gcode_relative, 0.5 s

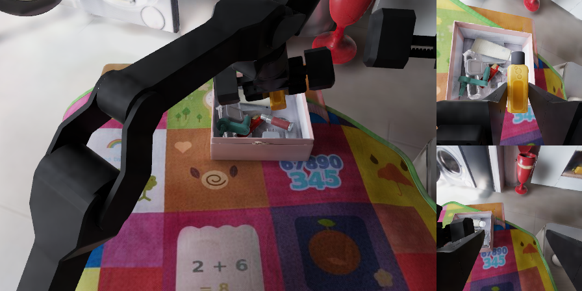R 351 -290 303, 78 -12 -61, -15 -99 0, 86. L 446 -131 149, 47 -26 -84, -8 -96 26, 22. Camera -18 -5 572, 63 -3 -78, -5 -100 0

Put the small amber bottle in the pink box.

T1 G91 G1 X0.0 Y0.0 Z0.0 A0.0 B0.0 C0.0 S85.5
T2 G91 G1 X1.4 Y1.5 Z-23.5 A1.4 B2.0 C0.5 S0.0
